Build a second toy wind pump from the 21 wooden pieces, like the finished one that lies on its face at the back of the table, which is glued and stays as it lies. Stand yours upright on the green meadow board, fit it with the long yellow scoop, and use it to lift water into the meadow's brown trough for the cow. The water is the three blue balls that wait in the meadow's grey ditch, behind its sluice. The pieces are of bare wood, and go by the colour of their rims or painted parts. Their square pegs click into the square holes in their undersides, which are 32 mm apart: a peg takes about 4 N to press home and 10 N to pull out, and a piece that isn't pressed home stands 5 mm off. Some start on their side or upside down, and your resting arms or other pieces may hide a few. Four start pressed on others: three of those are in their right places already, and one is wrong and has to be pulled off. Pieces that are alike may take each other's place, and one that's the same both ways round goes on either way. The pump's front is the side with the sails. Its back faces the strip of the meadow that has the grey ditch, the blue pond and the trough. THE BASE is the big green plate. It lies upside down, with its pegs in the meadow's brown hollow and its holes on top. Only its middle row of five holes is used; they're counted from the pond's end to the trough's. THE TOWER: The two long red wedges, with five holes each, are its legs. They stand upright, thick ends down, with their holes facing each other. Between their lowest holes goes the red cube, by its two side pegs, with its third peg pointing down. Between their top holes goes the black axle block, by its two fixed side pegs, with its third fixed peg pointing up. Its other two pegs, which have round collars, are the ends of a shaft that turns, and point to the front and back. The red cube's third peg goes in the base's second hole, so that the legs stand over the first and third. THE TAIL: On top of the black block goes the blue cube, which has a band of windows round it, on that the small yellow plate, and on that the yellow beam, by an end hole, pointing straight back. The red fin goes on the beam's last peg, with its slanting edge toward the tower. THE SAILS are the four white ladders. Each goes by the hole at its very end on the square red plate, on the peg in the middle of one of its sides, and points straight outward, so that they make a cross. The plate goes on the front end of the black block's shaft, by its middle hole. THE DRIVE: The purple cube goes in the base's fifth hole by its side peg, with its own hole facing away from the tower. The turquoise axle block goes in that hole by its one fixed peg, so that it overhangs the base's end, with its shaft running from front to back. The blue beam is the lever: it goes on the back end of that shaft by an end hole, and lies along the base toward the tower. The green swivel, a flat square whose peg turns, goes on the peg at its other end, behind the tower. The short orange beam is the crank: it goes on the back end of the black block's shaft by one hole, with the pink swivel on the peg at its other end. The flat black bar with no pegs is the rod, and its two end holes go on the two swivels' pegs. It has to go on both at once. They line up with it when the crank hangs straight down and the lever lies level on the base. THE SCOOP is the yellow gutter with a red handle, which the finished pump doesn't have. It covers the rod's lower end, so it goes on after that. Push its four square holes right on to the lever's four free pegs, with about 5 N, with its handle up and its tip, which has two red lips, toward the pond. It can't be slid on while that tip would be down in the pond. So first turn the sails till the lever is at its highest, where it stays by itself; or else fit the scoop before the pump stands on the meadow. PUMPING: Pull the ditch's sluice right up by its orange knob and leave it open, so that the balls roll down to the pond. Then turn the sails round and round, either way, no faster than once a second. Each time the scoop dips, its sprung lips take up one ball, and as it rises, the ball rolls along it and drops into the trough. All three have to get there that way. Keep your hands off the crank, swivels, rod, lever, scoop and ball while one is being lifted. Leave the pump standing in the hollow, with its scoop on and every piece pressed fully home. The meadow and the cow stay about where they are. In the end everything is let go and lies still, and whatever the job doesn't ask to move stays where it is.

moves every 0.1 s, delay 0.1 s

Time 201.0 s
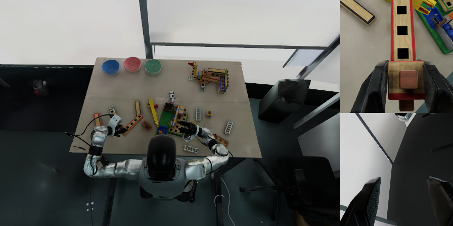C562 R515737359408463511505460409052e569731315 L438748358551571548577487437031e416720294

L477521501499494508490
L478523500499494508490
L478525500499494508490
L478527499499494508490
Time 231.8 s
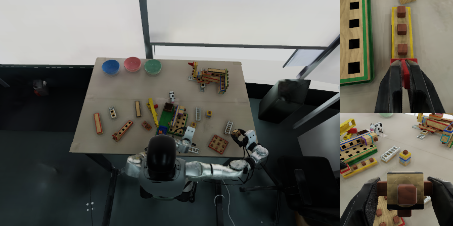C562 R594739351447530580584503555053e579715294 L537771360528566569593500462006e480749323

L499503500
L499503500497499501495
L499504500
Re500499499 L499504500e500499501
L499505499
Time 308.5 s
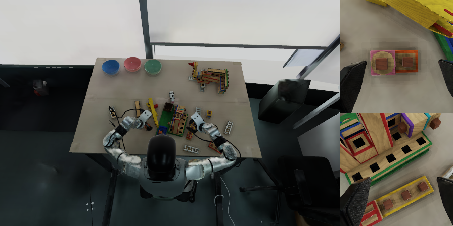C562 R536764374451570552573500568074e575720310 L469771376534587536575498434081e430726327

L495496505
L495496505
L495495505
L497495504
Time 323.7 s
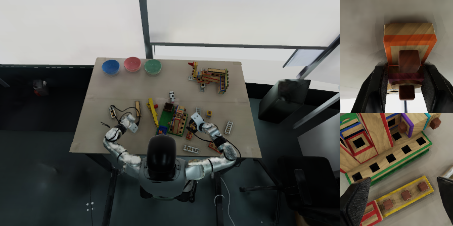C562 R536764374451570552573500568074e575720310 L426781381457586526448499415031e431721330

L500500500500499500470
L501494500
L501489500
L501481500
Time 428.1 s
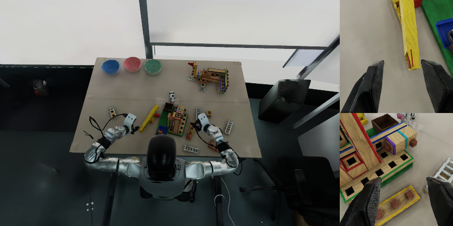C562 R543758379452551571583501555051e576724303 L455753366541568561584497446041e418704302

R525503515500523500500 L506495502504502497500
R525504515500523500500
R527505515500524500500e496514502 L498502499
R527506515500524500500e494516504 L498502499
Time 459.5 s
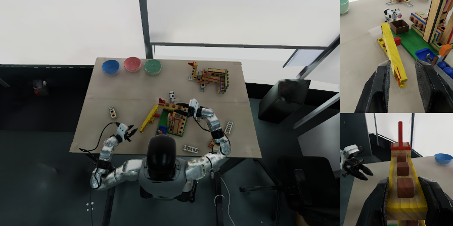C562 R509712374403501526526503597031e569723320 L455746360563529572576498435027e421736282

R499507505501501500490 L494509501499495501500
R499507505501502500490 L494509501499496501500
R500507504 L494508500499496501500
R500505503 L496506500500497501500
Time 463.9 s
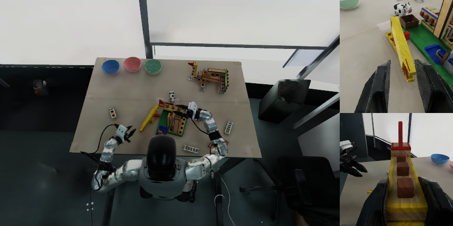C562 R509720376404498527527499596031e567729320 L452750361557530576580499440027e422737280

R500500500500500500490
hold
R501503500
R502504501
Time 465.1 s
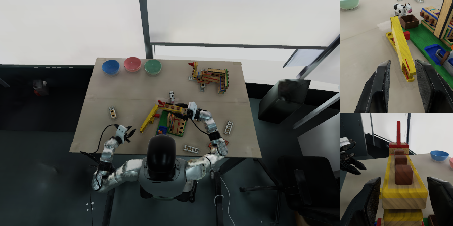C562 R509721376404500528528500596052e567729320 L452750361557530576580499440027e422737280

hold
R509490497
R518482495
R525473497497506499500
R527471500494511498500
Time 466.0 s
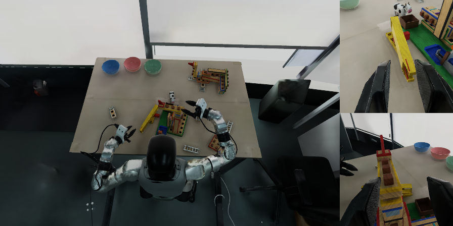C562 R522712378413513548549507587052e574718314 L452750361557530576580499440027e422737280

R516511509489518494500
R517515509489519494500
R517519509489519494500
R518521508490519493500
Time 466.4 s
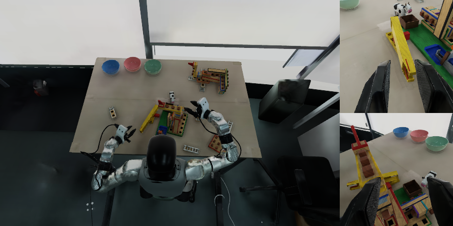C562 R528717381428526564568512572052e575715311 L452750361557530576580499440027e422737280

R518522509490519493500
R519523509489520493500
R519525509489520493500
R518526508489519493500
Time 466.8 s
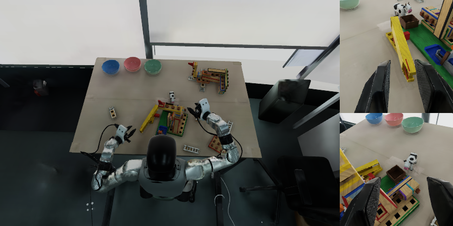C562 R535724384448540575584513552052e575715311 L452750361557530576580499440027e422737280

R518528507489519493500
R519530507489519493500
R520533508489519493500e493515511
R520534508489519493500e491518513
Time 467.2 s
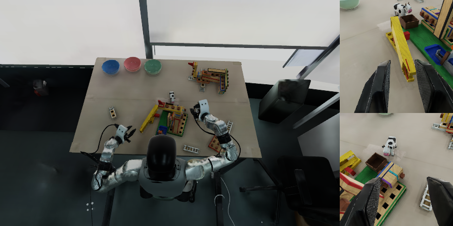C562 R540735386469554578595510530052e574717313 L452750361557530576580499440027e422737280

R521535508490519493500
R523537507490519492500
R516530504492514494500
R513531504493512495500
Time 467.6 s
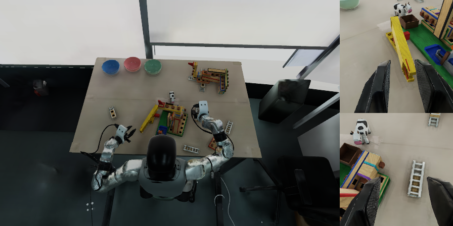C562 R546747389489565576599506510052e571723317 L452750361557530576580499440027e422737280

R513534504494511496500
R513538505494511495500e489522505
R513527504496509495500e490519503
R510521505498506497500
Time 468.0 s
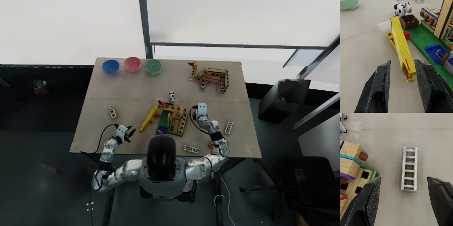C562 R548759390499570571600503499052e568728319 L452750361557530576580499440027e422737280

R511517506500505497500
R507519505500503498500
R504517504499502498500
R504514503
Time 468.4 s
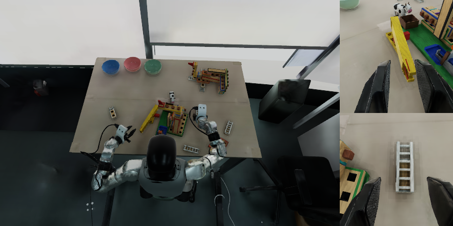C562 R551764391504571571600501494052e566732319 L452750361557530576580499440027e422737280

R503512502
R502509503500501499500
R502509502
R502510502499501499500
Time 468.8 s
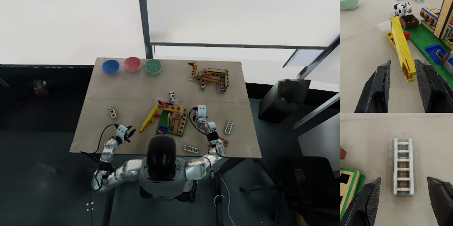C562 R551768392505571570600501493052e565733320 L452750361557530576580499440027e422737280

R502509502
R501506501
R501502501
hold
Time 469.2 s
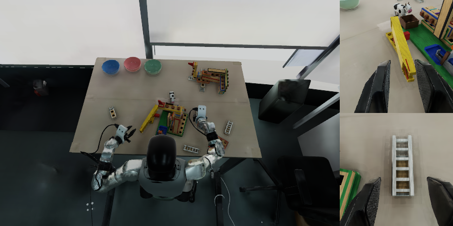C562 R552770393505572569600500492052e564734320 L452750361557530576580499440027e422737280

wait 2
R500510504501500499500
R500519507502501499500
R502522509
R504520508
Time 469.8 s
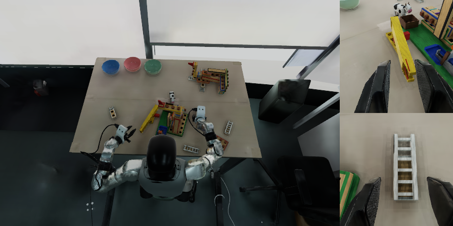C562 R551775395506571571600501491052e563735321 L452750361557530576580499440027e422737280

R503515506
R502510506
R501505504
R501502502
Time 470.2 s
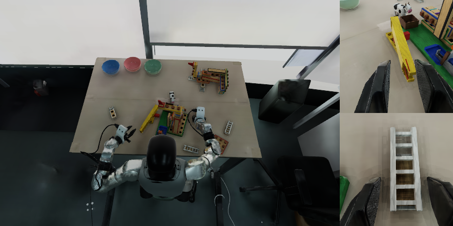C562 R552780396507571570600500491052e561737322 L452750361557530576580499440027e422737280

R500499501500499499460
R499499501500499499460
R499499501500499499461
R500499500500500499469
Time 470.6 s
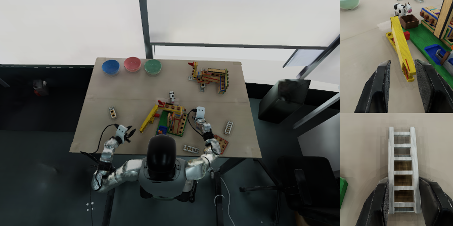C562 R552779396507571570600499491031e561736322 L452750361557530576580499440027e422737280

R500499500500500500469
R499499500500500500469
R499494500
R499488500
R500480501
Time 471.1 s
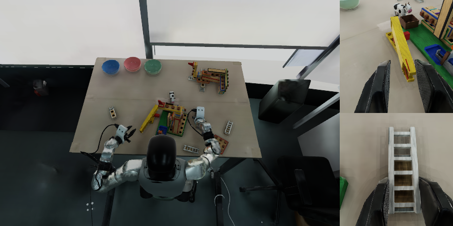C562 R552778396507571570600498492031e561736322 L452750361557530576580499440027e422737280

R500475501
R499483500
R499492499
R500498500
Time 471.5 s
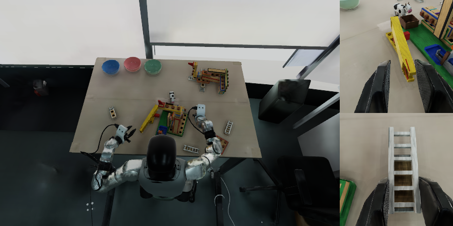C562 R552772396507571570600498492031e562734323 L452750361557530576580499440027e422737280

hold
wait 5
R506497489500492500490
R511495478500484500490
R511495470500477500490
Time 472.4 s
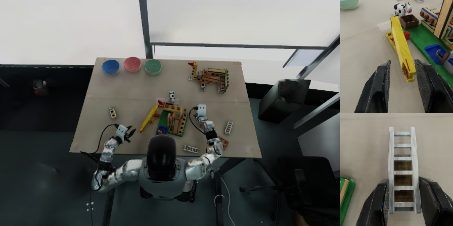C562 R556771393503571571600498498031e566732319 L452750361557530576580499440027e422737280

R505496469500475501490
R507495470501475500490
R508495470500475500490
R509494470500476501490
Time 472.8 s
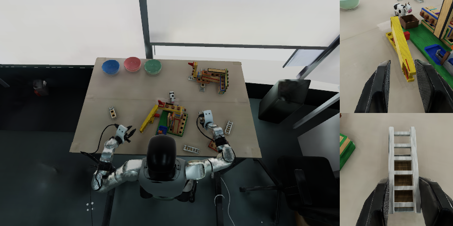C562 R559769382482571568596499527031e574725308 L452750361557530576580499440027e422737280

R511494469500476501490
R512495469501476501490
R513493470502476500490
R515493471502477500490
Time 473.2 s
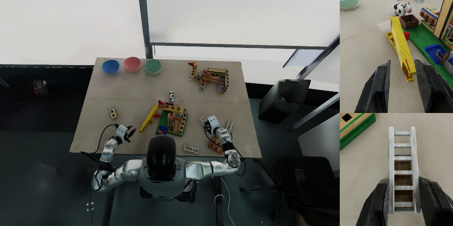C562 R563767370462570560585501553031e578719301 L452750361557530576580499440027e422737280

R516493470501477499490
R512496481501485499490
R512498482500487499490
R512500481500488499490
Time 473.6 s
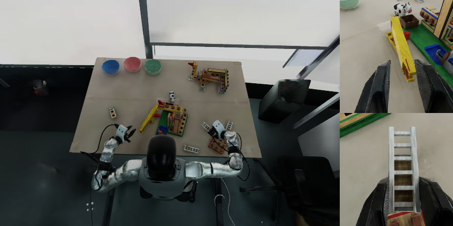C562 R566764363449569552571500571031e578716297 L452750361557530576580499440027e422737280

R515502479499488499490
R512501485500492499490
R510505489500494499490
R507509490499496499490
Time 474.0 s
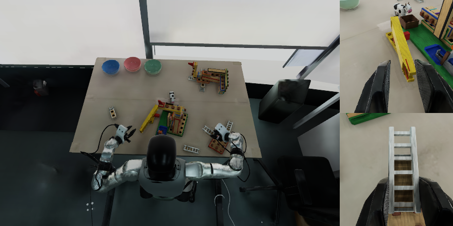C562 R568764358443568545561499579031e578717297 L452750361557530576580499440027e422737280

R508511491498497499490
R507510491498497499490
R507510491498497499490
R507510490498497499490
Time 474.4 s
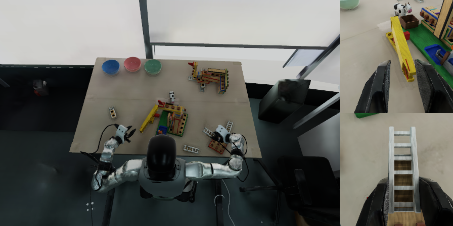C562 R569767356440568542557499582031e578719297 L452750361557530576580499440027e422737280

R507510490498497499490
R506508492
R505506494
R504505495
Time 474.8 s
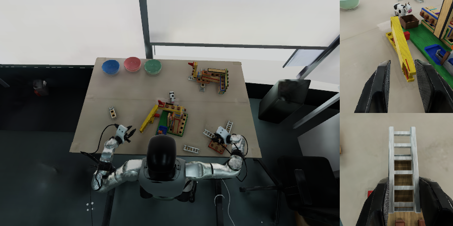C562 R570768355439568541554499584031e578720297 L452750361557530576580499440027e422737280

R504505496
R504505496
R503504497
R501502498
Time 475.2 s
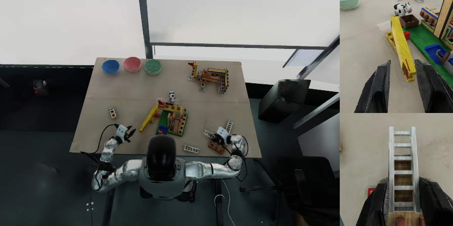C562 R571769354440569540555499584031e578721297 L452750361557530576580499440027e422737280

R501501498
hold
hold
hold
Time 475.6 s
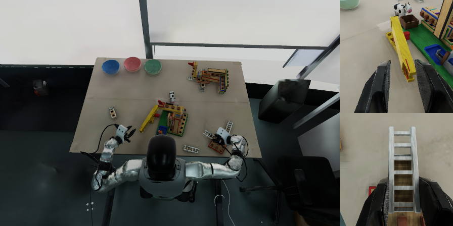C562 R571769353440569540555500584031e578721297 L452750361557530576580499440027e422737280

R500502500500500498490
R500505499499499497490
R500507499498499498490
R500507500
R500506500
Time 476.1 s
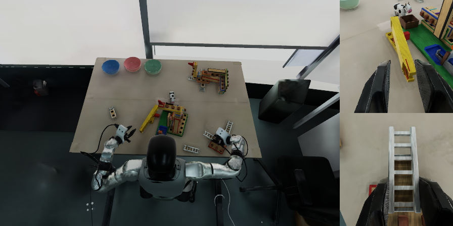C562 R571771353441571538554500584031e578721297 L452750361557530576580499440027e422737280

R500504500
R500503500
R500503501
R500502501
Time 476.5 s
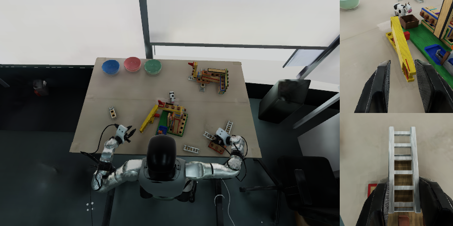C562 R571772353441571538555500584031e578722298 L452750361557530576580499440027e422737280

R499502500
R499502500
R499503500
R499504500
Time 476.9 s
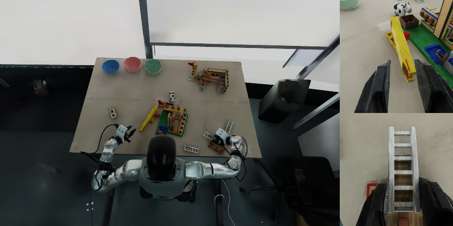C562 R571773353441571538554500584031e578722298 L452750361557530576580499440027e422737280

R499503500
R500505499
R500505499499500499490
R500507499
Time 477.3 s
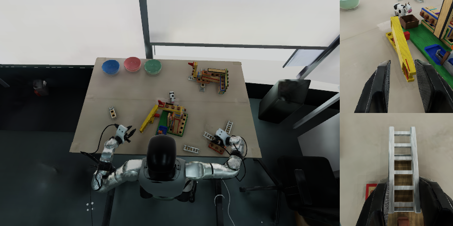C562 R571774353441571538554501584031e578723298 L452750361557530576580499440027e422737280

R500507498
R500509498498500499490
R500511497
R500511497
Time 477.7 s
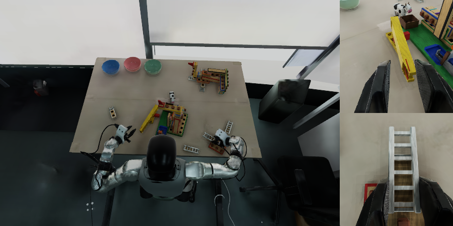C562 R571775353441572537554501584031e577724298 L452750361557530576580499440027e422737280

R500510495497501500490
R500512494496501499490
R500514493495501499490
R500500500500500500490
